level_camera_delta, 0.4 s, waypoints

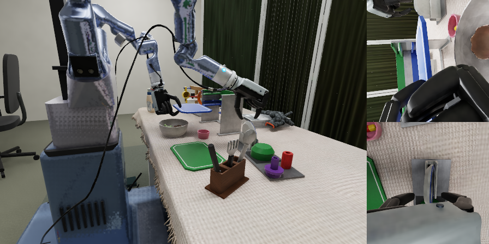R 230 176 665, -1 100 0, 99 1 17, 44, tips -11 65 133, -10 130 139, -16 85 83, -34 84 78, -53 89 76. L -11 182 840, 96 20 -17, -20 98 4, 5, tips 20 79 124, 23 110 129, 23 85 77, 39 86 69, 57 92 62. Camera 286, 0 28 96, 100 0 0

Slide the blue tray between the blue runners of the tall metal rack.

R500500500500500500504m500500500r500500500 L506500496500497500495t500499500i500501500
